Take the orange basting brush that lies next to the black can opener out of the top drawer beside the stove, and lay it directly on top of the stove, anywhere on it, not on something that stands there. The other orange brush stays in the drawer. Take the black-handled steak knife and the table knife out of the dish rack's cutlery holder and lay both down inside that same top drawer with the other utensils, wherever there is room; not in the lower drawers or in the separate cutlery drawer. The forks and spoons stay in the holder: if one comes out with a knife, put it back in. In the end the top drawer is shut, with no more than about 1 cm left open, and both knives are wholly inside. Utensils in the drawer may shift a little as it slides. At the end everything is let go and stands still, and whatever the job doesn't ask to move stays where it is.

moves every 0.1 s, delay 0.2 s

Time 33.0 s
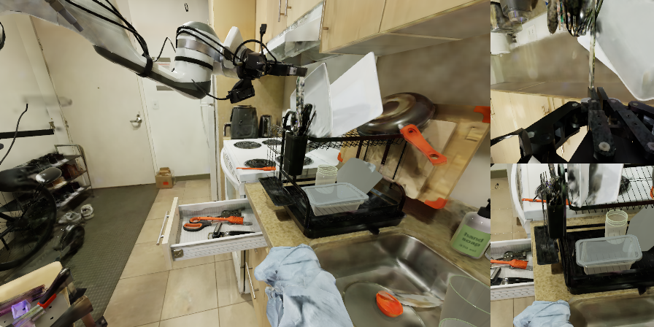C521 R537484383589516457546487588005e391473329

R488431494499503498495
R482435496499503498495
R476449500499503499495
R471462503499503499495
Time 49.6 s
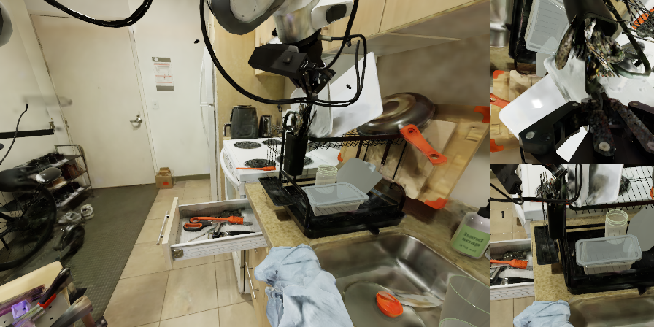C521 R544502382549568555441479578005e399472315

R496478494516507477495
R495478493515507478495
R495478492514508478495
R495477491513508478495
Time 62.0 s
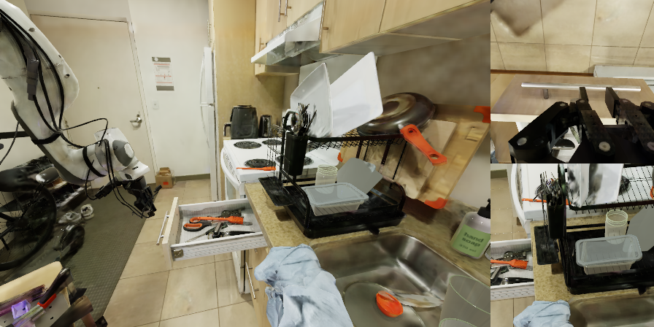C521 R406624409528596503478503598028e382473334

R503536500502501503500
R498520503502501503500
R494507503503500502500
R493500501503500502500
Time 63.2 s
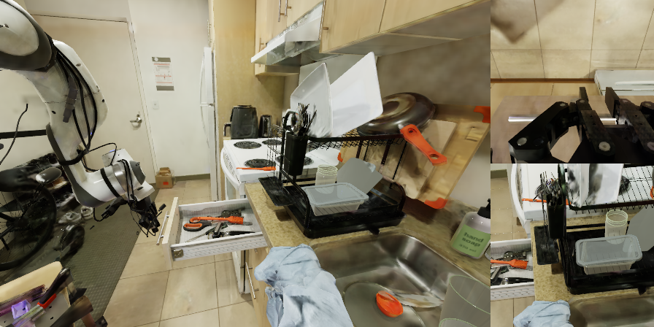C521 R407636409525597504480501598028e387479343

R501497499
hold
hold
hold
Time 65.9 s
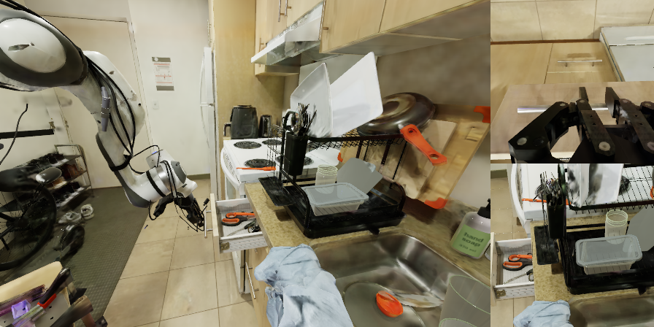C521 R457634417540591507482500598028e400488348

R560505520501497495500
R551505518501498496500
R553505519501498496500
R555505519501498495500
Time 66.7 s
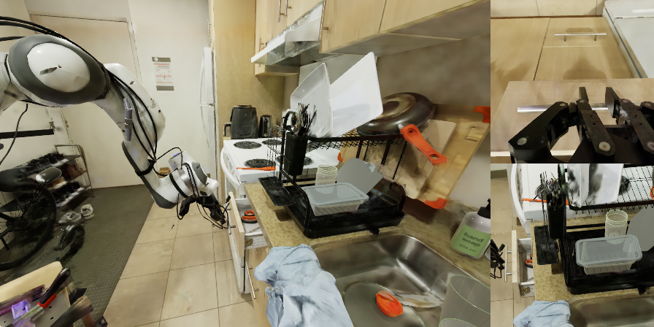C521 R481634422546588508482501598028e408497351

R560506520501498497500
R551506518
R544506516
R539505515
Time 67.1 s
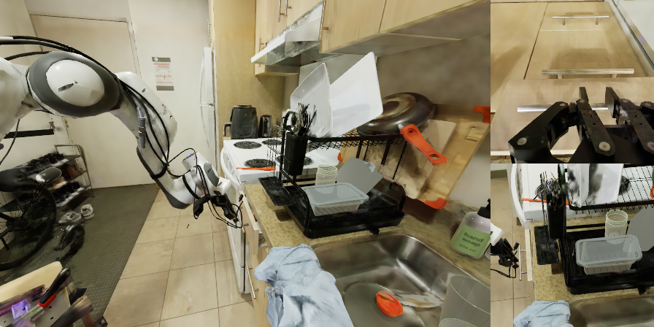C521 R492634424548587509481500598028e413501351

R536505514
R533505513
R529505512
R522507510
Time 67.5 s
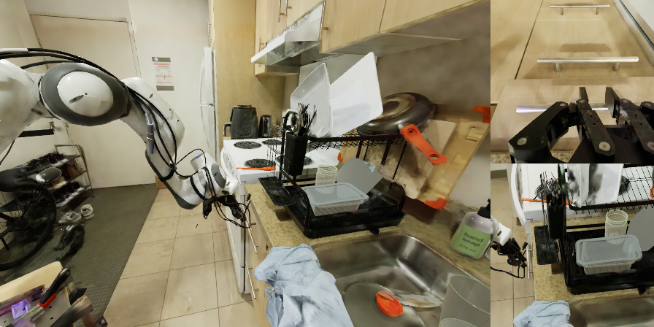C521 R499634426549587510481499598028e416504351

R514510507
R493510501497499501500
R476507497497499501500
R472506495497499501500
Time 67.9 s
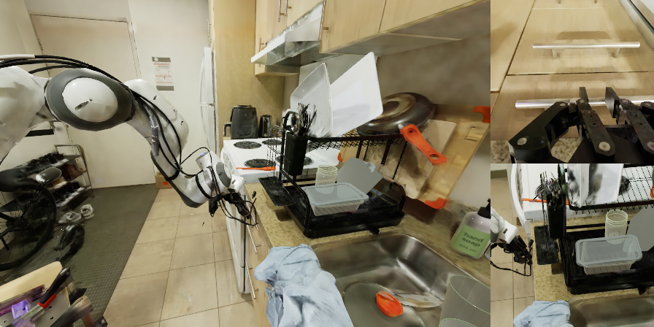C521 R504632428550586511481498598028e417506351

R461491490497500501518
R454475485498500501519
R451456481498501500540
R450443478498501500532
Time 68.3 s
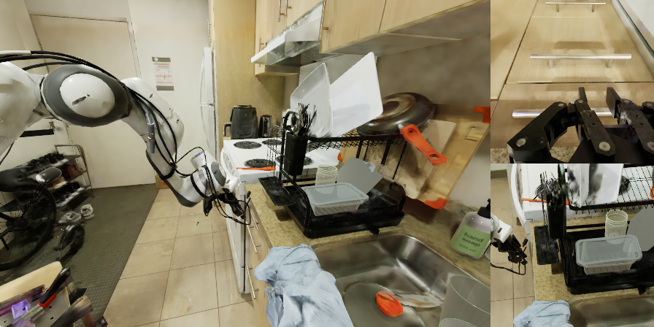C521 R493630429549586512479499598043e412500350

R455443476497501500540
R460448475497502500532
R471468478497502501524
R481486482497502502515
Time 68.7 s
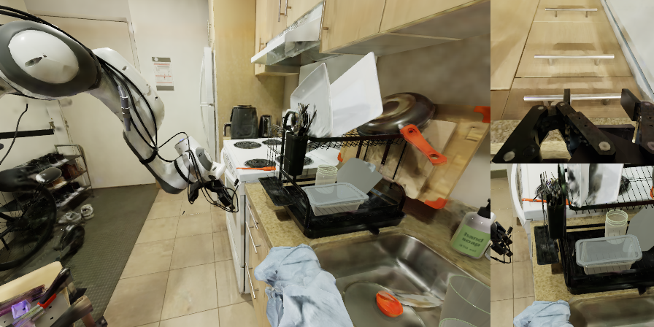C521 R483614428550586513478498598073e405489345

R489500486497502502507
R494506490497502502500
R496508493497501502500
R497506495497501501500
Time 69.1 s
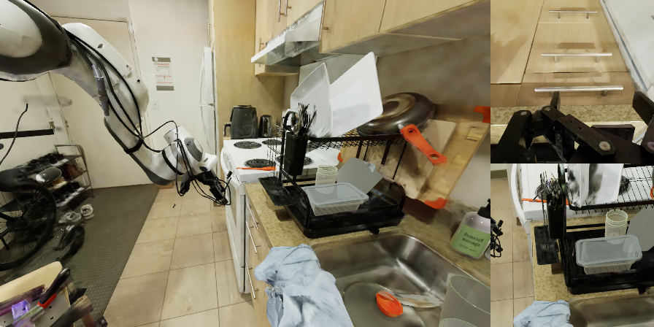C521 R479609424550586512479499598088e400483341

R498505497
R499503499
hold
hold
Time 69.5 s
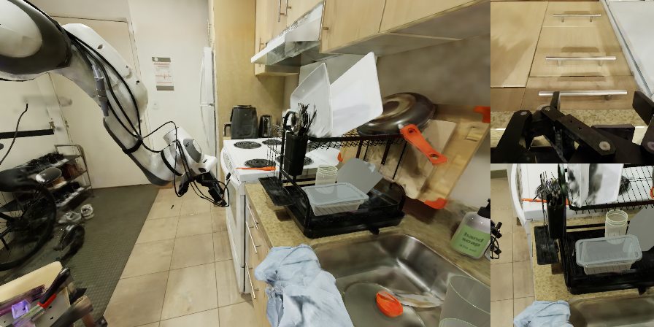C521 R478610423549586509481500598088e400483341

R502501500
R502501501
hold
hold
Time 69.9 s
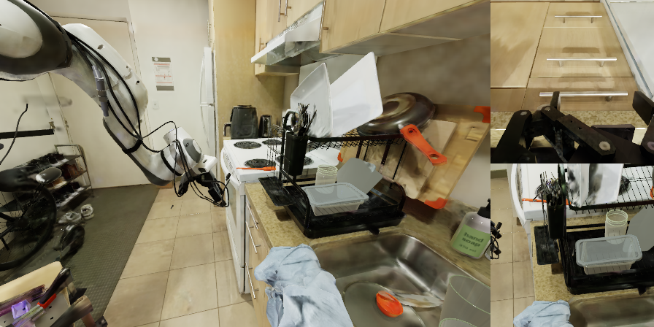C521 R478610423549587509480501598088e400483341

R500501502
hold
hold
hold
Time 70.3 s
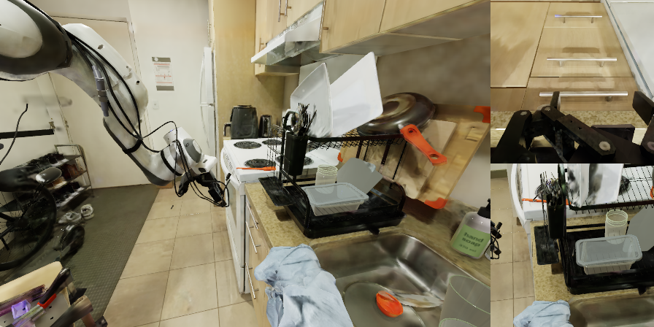C521 R478611423549587509480501598088e400483341

hold
hold
R501500502
R501499502
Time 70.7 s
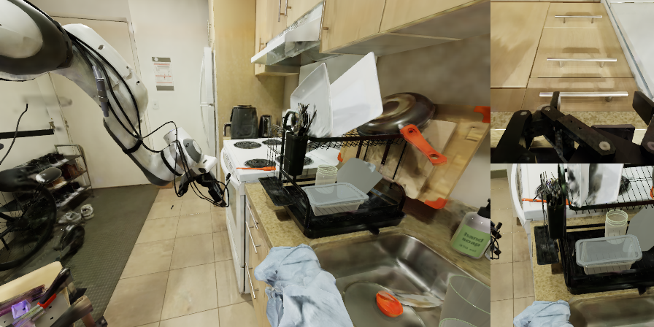C521 R478611423549587509480501598088e400483341

R501499502
R501499502
hold
hold
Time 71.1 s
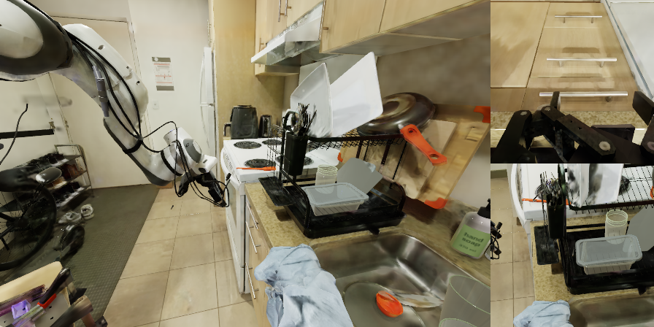C521 R478611423549587509480501598088e400483341

hold
hold
hold
hold
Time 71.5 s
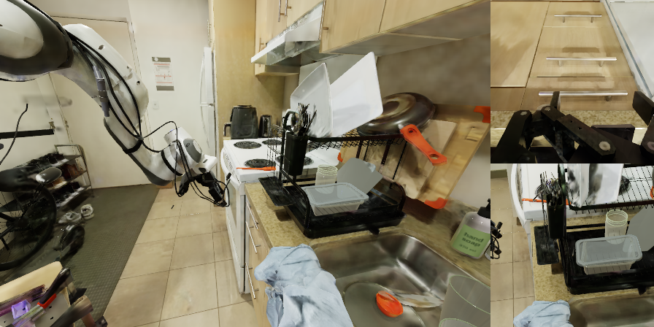C521 R478610423549586509480501598088e400483341

done
